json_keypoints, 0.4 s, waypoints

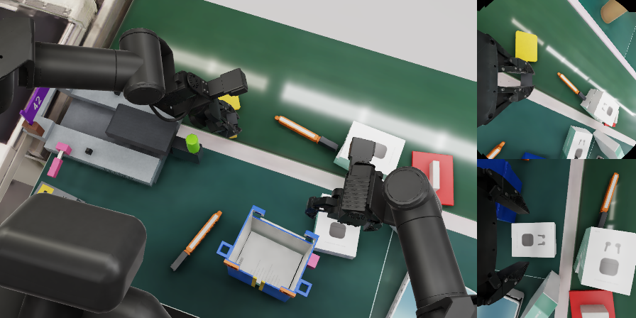R 372 -343 61, 1 0 -100, 10 -99 0, 108. L 512 -41 66, 24 -43 -87, -87 -49 1, 29. Camera 51 -217 1200, 32 11 -94, 34 -94 0
{"right": {"points": [371.1, -342.3, 180.8, 365.5, -279.1, 60.5, 378.3, -406.4, 61.1]}, "left": {"points": [483.6, 10.2, 170.5, 490.7, -53.6, 66.2, 533.2, -29.4, 65.8]}}

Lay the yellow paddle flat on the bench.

{"right": {"points": [370.9, -342.2, 180.8, 365.3, -279.1, 60.5, 378.1, -406.4, 61.1]}, "left": {"points": [484.7, 7.7, 168.2, 505.1, -49.5, 64.2, 522.5, -39.6, 64.1]}}
